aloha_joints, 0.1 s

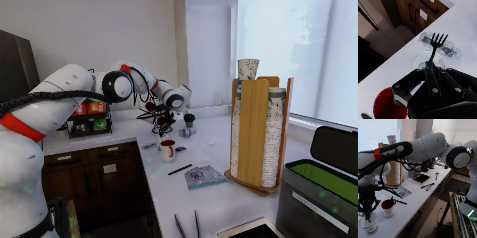R joints 22 52 -2 -63 35 105 66, 641 386 125, -31 46 -83, 85 52 -2, 8. Camera 130 -562 511, 55 79 -27, 81 -58 -5
[0.390, 0.914, -0.039, -1.094, 0.608, 1.835, 1.159, 0.09]

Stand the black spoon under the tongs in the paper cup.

[0.387, 0.894, -0.031, -1.166, 0.636, 1.896, 1.139, 0.00]
